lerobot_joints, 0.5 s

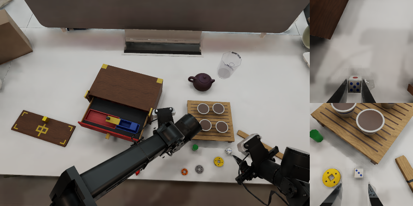R joints -14 76 36 -20 -32 -42, 304 -288 62, 54 40 -74, 60 -80 0, 34. L joints -50 131 110 -56 -20 -58, 364 -33 39, 35 7 -93, 20 -98 0, 17. Camera 154 -3 750, 44 2 -90, 5 -100 0
{"right_j1.pos": -14.5, "right_j2.pos": 75.8, "right_j3.pos": 36.2, "right_j4.pos": -19.9, "right_j5.pos": -32.0, "right_j6.pos": -42.1, "right_grip.pos": 38, "left_j1.pos": -49.8, "left_j2.pos": 131.0, "left_j3.pos": 109.5, "left_j4.pos": -56.0, "left_j5.pos": -20.2, "left_j6.pos": -57.8, "left_grip.pos": 19}

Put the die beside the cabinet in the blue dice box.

{"right_j1.pos": -14.5, "right_j2.pos": 75.8, "right_j3.pos": 36.2, "right_j4.pos": -19.9, "right_j5.pos": -32.0, "right_j6.pos": -42.1, "right_grip.pos": 39, "left_j1.pos": -49.7, "left_j2.pos": 130.2, "left_j3.pos": 109.6, "left_j4.pos": -56.2, "left_j5.pos": -21.0, "left_j6.pos": -57.6, "left_grip.pos": 0}
